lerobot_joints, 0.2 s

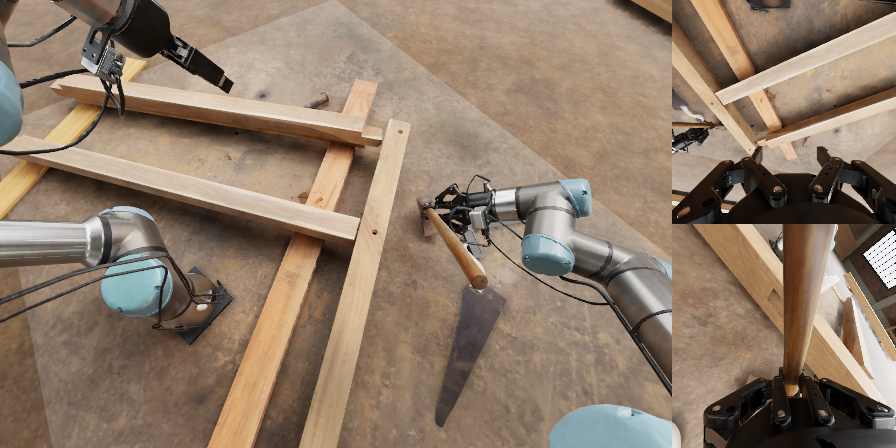R joints 103 -53 85 -120 -45 30, 589 42 108, -18 69 -70, 38 71 59, 24. L joints 73 -127 111 -103 -83 -15, 370 486 436, 50 -2 -87, 0 100 -3, 88. Camera 153 30 761, 34 27 -90, 62 -79 0
{"right_j1.pos": 103.2, "right_j2.pos": -52.9, "right_j3.pos": 85.4, "right_j4.pos": -120.4, "right_j5.pos": -44.9, "right_j6.pos": 30.3, "right_grip.pos": 27, "left_j1.pos": 73.3, "left_j2.pos": -127.0, "left_j3.pos": 110.9, "left_j4.pos": -102.8, "left_j5.pos": -82.8, "left_j6.pos": -15.4, "left_grip.pos": 100}

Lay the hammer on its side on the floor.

{"right_j1.pos": 105.0, "right_j2.pos": -56.6, "right_j3.pos": 89.7, "right_j4.pos": -128.1, "right_j5.pos": -51.6, "right_j6.pos": 23.9, "right_grip.pos": 0, "left_j1.pos": 73.3, "left_j2.pos": -127.0, "left_j3.pos": 110.9, "left_j4.pos": -102.8, "left_j5.pos": -82.8, "left_j6.pos": -15.4, "left_grip.pos": 100}
